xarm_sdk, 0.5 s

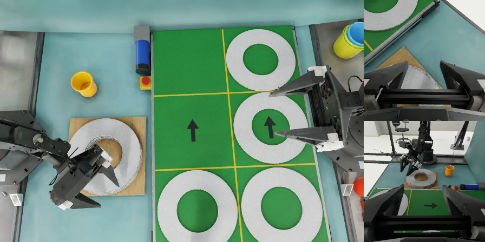R -7 -183 273, -3 99 -12, 100 3 2, 67. L -130 188 70, -48 -51 -71, -72 69 -1, 58. Camera -160 -4 769, 28 0 -96, -4 -100 -1
right.set_servo_cartesian([-7.1, -183.1, 272.9, 172.3, -82.9, 99.3])
right.set_gripper_position(850)
left.set_servo_cartesian([-130.1, 188.4, 70.1, -178.9, -44.5, -134.3])
left.set_gripper_position(734)

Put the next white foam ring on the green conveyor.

right.set_servo_cartesian([-7.2, -183.1, 273.1, 172.7, -83.0, 99.0])
left.set_servo_cartesian([-96.1, 236.5, 57.4, -179.1, -44.4, -129.9])
left.set_gripper_position(741)
